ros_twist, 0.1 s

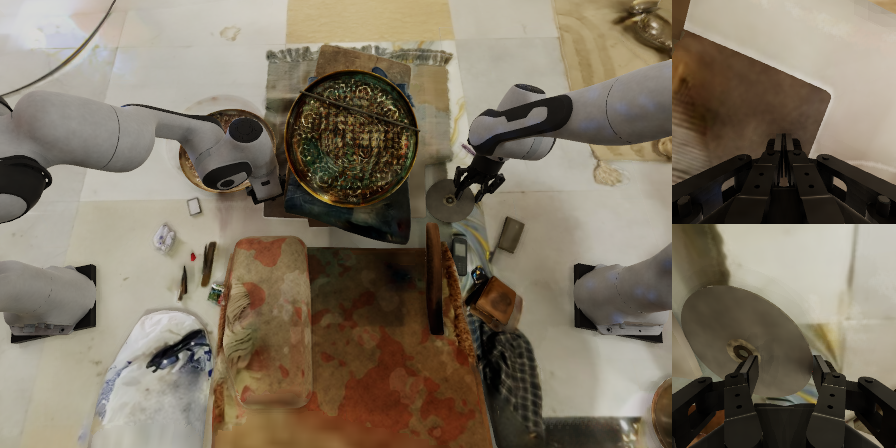R 290 -390 37, -40 18 -90, -11 -98 -15, 47. L 302 179 24, -1 0 -100, -35 94 1, 1. Camera -154 -23 1017, 34 1 -94, 0 -100 -1

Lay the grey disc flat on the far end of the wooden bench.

right_twist: {linear: {x: -0.018, y: -0.002, z: 0.014}, angular: {x: 0.23, y: -0.09, z: 0.44}}
right_gripper: {position: 0.047}
left_twist: {linear: {x: 0.000, y: 0.000, z: 0.000}, angular: {x: 0.00, y: 0.00, z: 0.00}}
left_gripper: {position: 0.000}
